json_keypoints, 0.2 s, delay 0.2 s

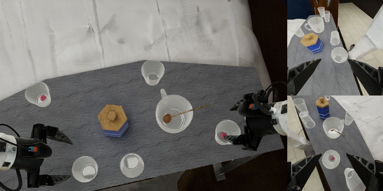R 243 -340 116, 25 45 -86, 87 -49 0, 81. L 248 100 110, -14 -63 -76, -98 21 0, 80. Camera 73 -65 981, 33 -7 -94, -21 -98 0
{"right": {"points": [213.2, -394.2, 218.5, 199.4, -315.7, 115.6, 287.4, -364.9, 115.7]}, "left": {"points": [263.9, 175.7, 201.4, 198.8, 110.7, 109.5, 296.6, 89.5, 109.7]}}

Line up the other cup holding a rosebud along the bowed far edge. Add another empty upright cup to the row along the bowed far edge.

{"right": {"points": [190.6, -411.1, 221.2, 176.8, -333.5, 117.5, 264.7, -384.1, 117.5]}, "left": {"points": [246.6, 167.4, 204.1, 177.3, 106.3, 112.2, 275.4, 80.6, 111.3]}}
